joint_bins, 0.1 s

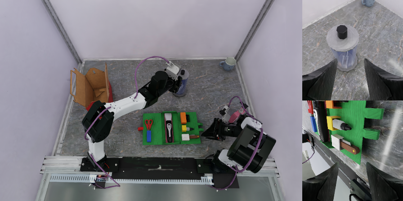R joints -36 78 31 -60 -52 -35, 148 -260 69, 31 75 -58, 1 -62 -79, 49. L joints -47 109 81 14 -4 -2, 405 -108 212, 72 -65 -25, -67 -74 2, 48. Camera -153 -5 970, 50 4 -87, 2 -100 -4

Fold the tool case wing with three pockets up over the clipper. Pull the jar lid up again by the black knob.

128 128 128 128 128 128 148 128 128 128 128 128 128 143
